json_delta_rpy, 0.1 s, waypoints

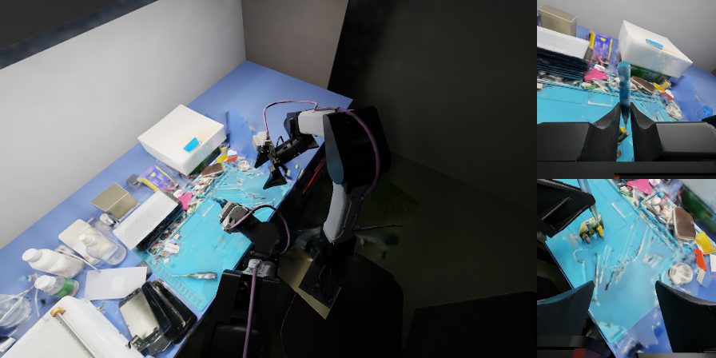R 307 -333 86, 54 70 -47, 79 -61 0, 86. L 340 -185 91, 99 -8 9, -11 -92 37, 13. Camera 56 9 703, 30 -46 -83, -84 -54 0

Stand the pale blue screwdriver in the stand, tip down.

{"right": {"position": {"x": 0.5, "y": 0.0, "z": 0.7}, "rotation": {"roll": 0.5, "pitch": -0.2, "yaw": -0.3}, "grip": 1.00}, "left": {"position": {"x": -1.6, "y": 6.1, "z": -10.0}, "rotation": {"roll": 1.5, "pitch": 0.6, "yaw": -0.2}, "grip": 0.00}}
